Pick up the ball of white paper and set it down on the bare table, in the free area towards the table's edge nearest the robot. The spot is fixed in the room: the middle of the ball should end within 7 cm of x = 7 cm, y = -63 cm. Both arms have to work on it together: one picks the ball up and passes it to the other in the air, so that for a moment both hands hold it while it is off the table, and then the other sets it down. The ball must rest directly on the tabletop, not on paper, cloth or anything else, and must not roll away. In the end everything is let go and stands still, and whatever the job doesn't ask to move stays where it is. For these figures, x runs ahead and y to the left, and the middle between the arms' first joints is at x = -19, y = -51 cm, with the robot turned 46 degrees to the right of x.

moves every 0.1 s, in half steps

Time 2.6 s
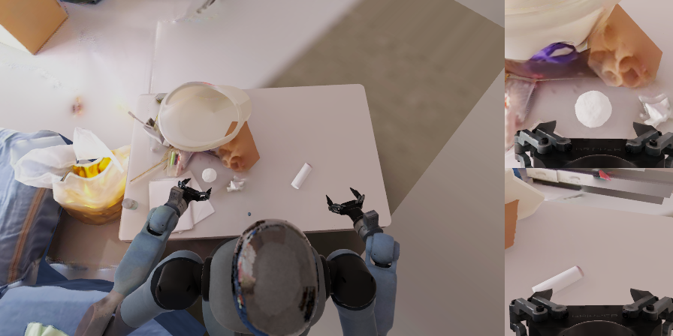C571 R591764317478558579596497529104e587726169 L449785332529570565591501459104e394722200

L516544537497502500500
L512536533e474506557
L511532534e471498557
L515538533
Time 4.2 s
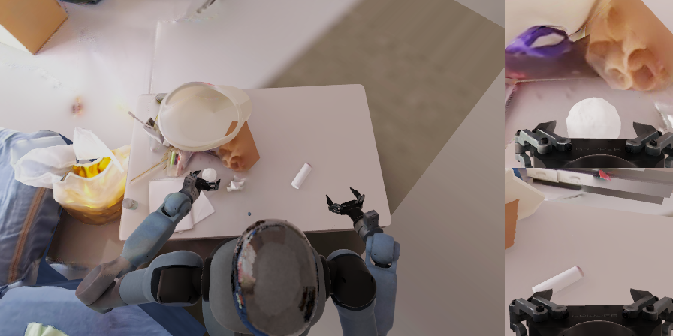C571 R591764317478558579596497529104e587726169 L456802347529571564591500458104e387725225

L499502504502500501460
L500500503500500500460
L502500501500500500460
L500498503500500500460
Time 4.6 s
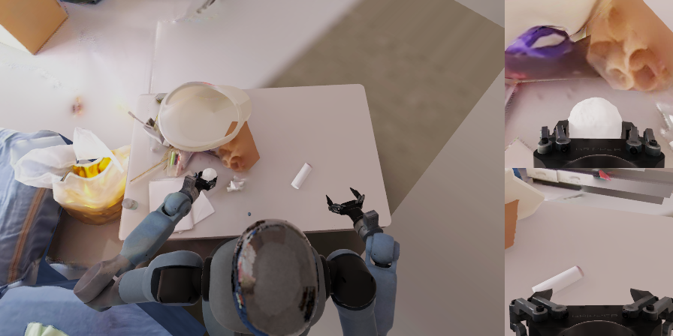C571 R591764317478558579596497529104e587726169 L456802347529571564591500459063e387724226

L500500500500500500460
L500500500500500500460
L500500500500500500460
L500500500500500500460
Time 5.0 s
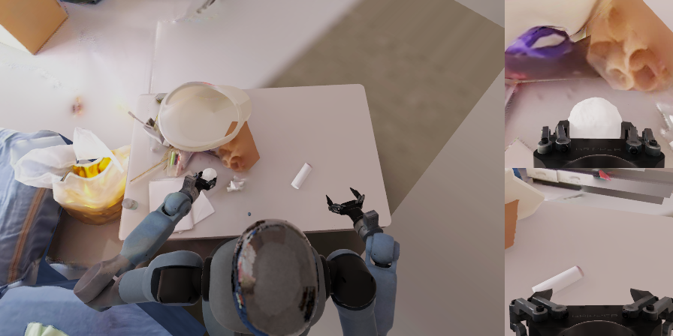C571 R591764317478558579596497529104e588726170 L456802347529571564591500459061e386724226

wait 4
R474498507502492501500 L500482500498500496490
R446496515502484501500 L501464498496500492490
R429496517502480504500e555490514 L501456498496500486490
R425494516502478504500e561488517 L504462495492498481490e474454510
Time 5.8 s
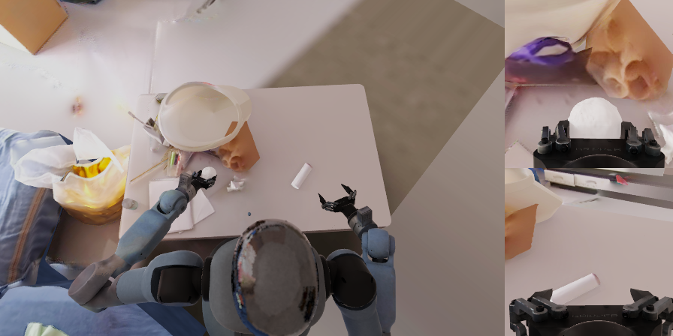C571 R581764320468556576592499539104e594726172 L456796347535570562591490459061e384720226

R426498512500478503500 L501466496492498481490e471448513
R456496510502488501500 L501478498498500490490
R455496507503488503500 L503478497497500487490
R438498509503482503500e547496525 L507472488492500481490
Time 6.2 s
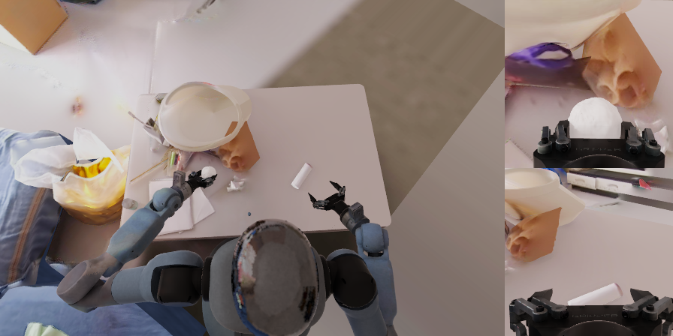C571 R569763321459555573587499549104e600727176 L457790345543568559589478461061e380713227

R426496512502478504500e559498535 L499466492494498482490e479450506
R455500504500486503500 L498480496496498489490e483460512
R456500503502488501500 L503484490495500491490
R438500503502482501500 L510476485493500484490
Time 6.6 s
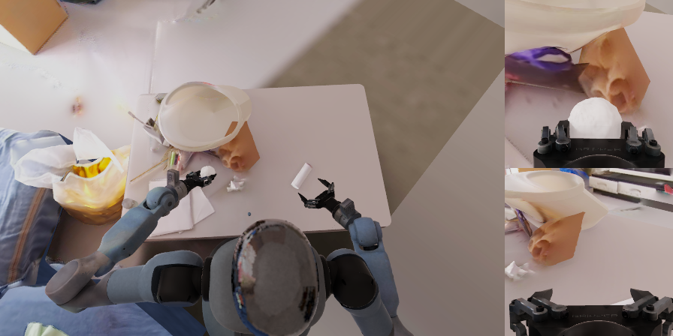C571 R558763322450553568581500559104e608727181 L458786344549566557587467463061e378706228

R425496506502478504500e550504546 L507470485492498481490
R456498503500488503500e540494530 L503482490496498489490
R456500500502488501500 L506486487496500489490
R436500499502482504500 L512478479492500481490
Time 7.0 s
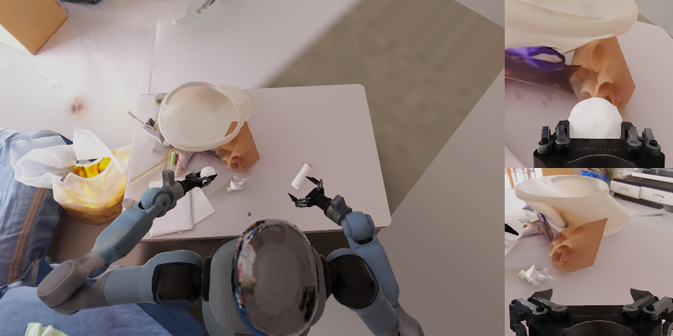C571 R546762323441552562573501568104e616727189 L460781341557562554582455466061e376700228

R426498502502478504500 L508476481492498481490e488452505
R458500501502488501500e532500537 L502488488495498491490e492466506
R457500499502488501500e532496537 L504492483495500491490
R437500492500482503500 L512484476494500482490
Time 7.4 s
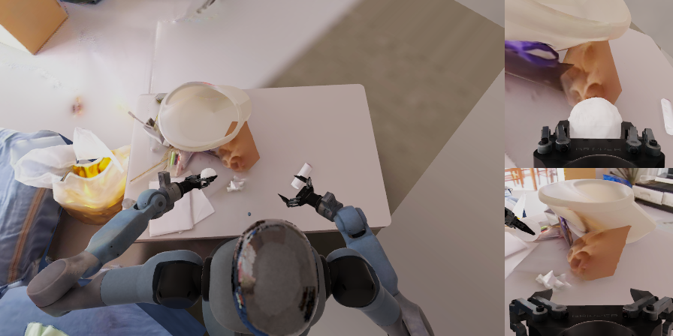C571 R535762323433550556565502576104e622729198 L461777338563558553577445468061e374693228

R425498493502478504500 L512484473491500480490
R457500496502486501500 L504494483493498489490
R458502497502488501500e520502539 L503494484495498491490
R440502492503482503500e521508553 L513488475494500482490
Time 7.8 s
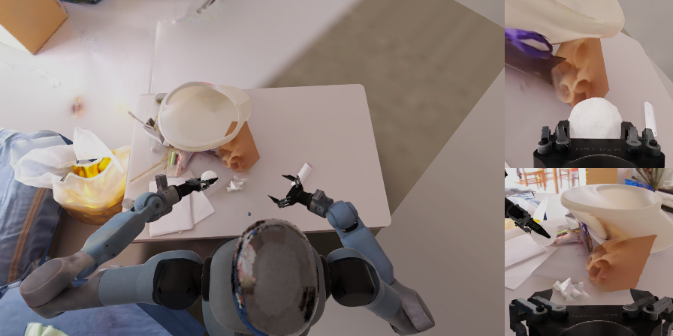C571 R523762321426548548555502583104e624732207 L463775333569552550570435472061e374689228

R428500487502478504500 L514488470491500480490
R457502493502488501500 L504496483493498489490
R458502494502488501500 L505498481496498489490e504510480
R440502487500482503500e504516552 L512492473494498482490e506516474
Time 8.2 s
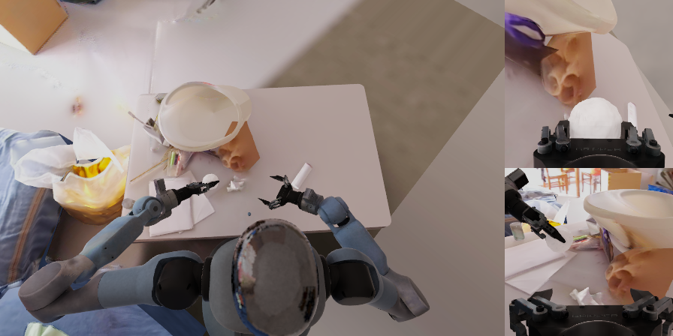C571 R512762319420546540545502589104e625736216 L465773329574546549563426475061e374688226

R429500486502480504500e500520562 L513496469491498480490
R458502491502488501500 L506496484495498488490
R458502489502488501500 L507500482495498488490
R441502483503482503500 L513498475491498482490
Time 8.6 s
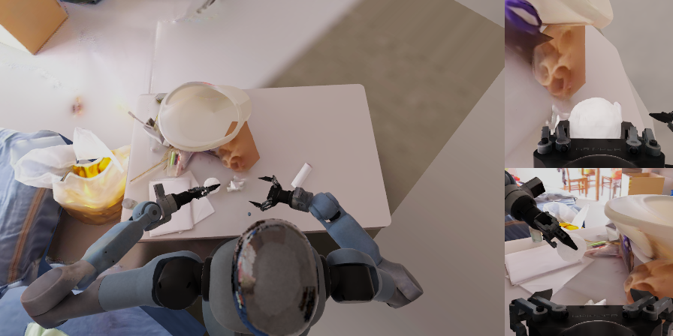C571 R501762316416544531535501594104e624739225 L468772324578540548554418479061e375690222

R436502481502480504500 L513502469491498482490
R459502490500488503500 L507502479495500488490
R466502491502490501500e498506534 L506504484495500491490
R465502489502490501500e498506537 L506500487496498489490
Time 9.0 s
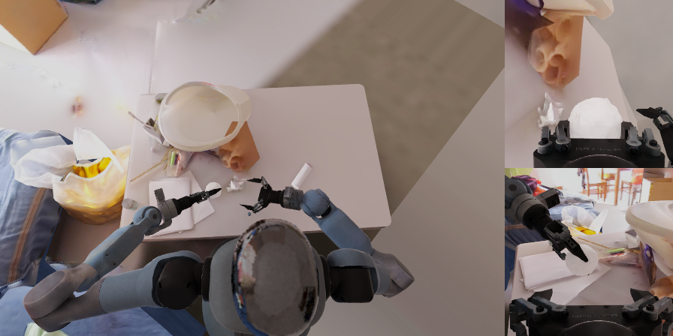C571 R491762313412542523525501597104e621743232 L469772320582534547546413483061e375692220

R468502489502490501500 L509500486496498489490e507516485
R474500491500492500500 L506502489496498492490
R479500493500494500500 L504500493498500493490
R484502494502496501500 L502500494
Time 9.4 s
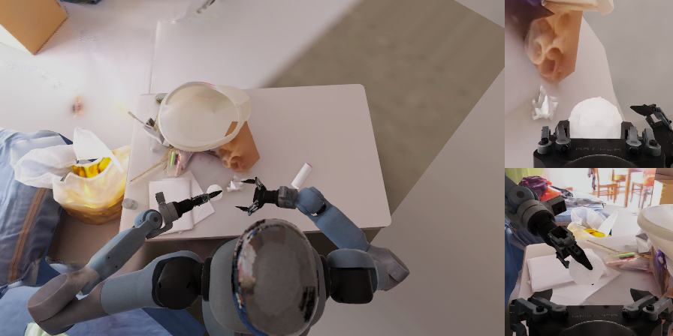C571 R487762311411541519521500598104e620745237 L471772318583531546541410486061e376694218

R487504494500496500500 L501500496500500497490
R487502494500496500500e503498521 L504500495498500496490
R487500497502496501500e506496521 L502502494
R490502497 L503500497498500496490
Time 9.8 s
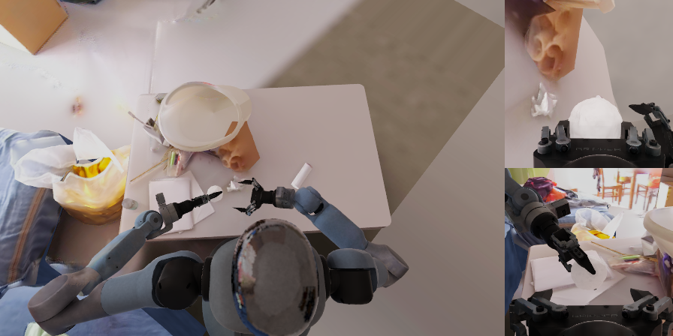C571 R484762310410541516518500598104e620745240 L471773317584529546539409486061e376695218

R490502497500496500500 L503498497
R494500498
hold
hold
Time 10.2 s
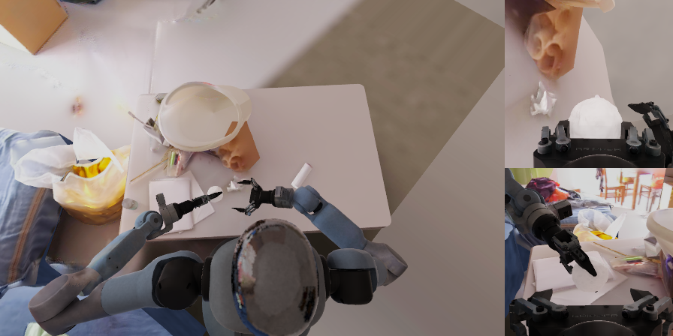C571 R483762310410541515516500599104e619745241 L471773316584529546538409487061e376695218

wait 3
R472512503
R444524508
R451518506
R457520509
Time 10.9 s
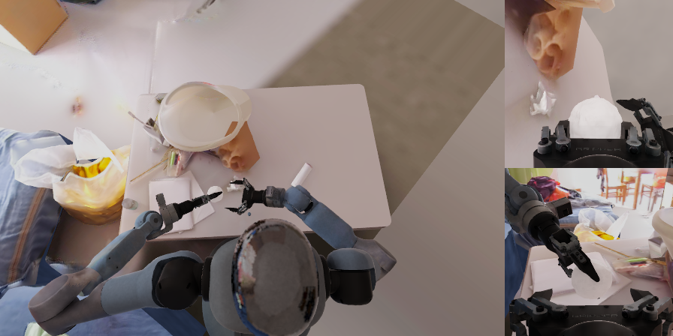C571 R474766311410541515516500599104e613750244 L471772316584529546538409487061e376695218

R454522509
R454520506497500500500
R475514505
R481510505
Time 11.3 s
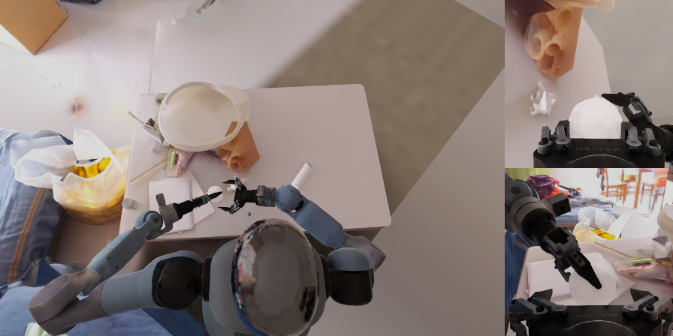C571 R467769312410541515516501599104e606753248 L471772316584529546538409487061e376695218

R478512505e490502518
R476510504e492502519
R482508503
R483504502
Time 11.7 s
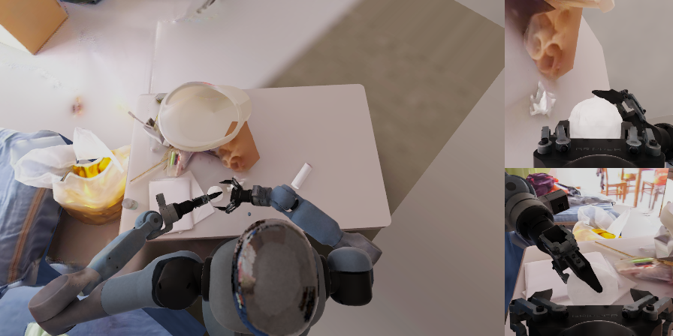C571 R463771313410541515516501599104e604754250 L471772316584529546538409487061e376695218

R486504504
R487504503
R489504504
R487504503
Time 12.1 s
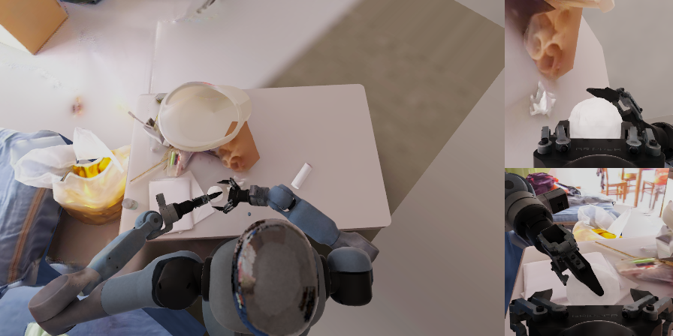C571 R461772314410541515516501599104e602755251 L471772316584529546538409487061e376695218

R489502504e501496514
R494500501502500501460e505496512
R500500500500500500460
R500502500500502500460
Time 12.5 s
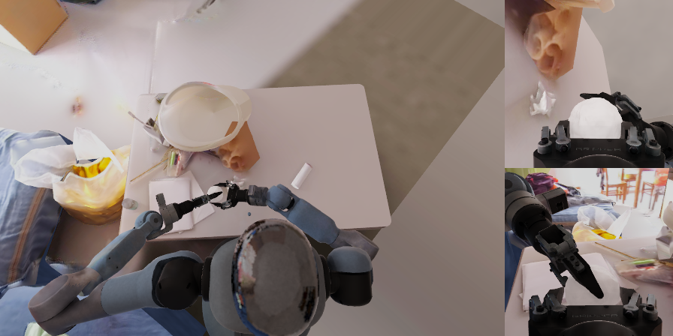C571 R460772314410541515517500599069e602754253 L471772316584529546538409487061e376695218

R500500500500500500460
R498498499500500500460
R498498499500500500460
R498500499499500502460
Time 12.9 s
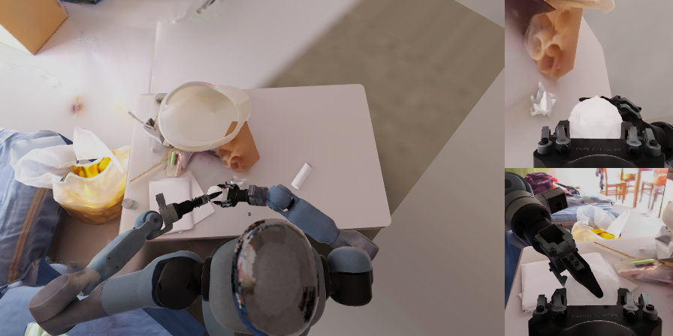C571 R460772314410541515517500599061e603754253 L471772316584529546538409487061e376695218

R498500499499500502460
hold
hold
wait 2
L501500498500500500540
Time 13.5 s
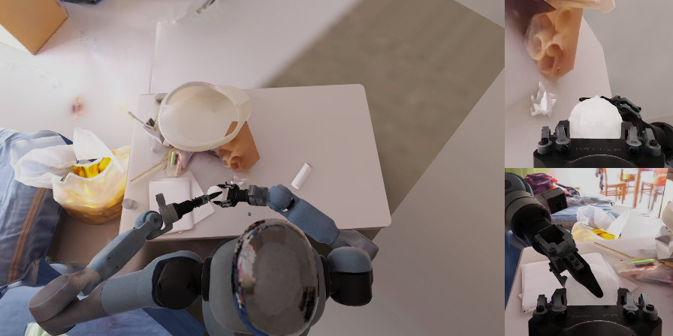C571 R460772314410541515517501599061e602754253 L471772316584529546538409487064e376695218

L501500498500500500540
L500500500500500500537
L496504502500498500518
L496504502500498500506
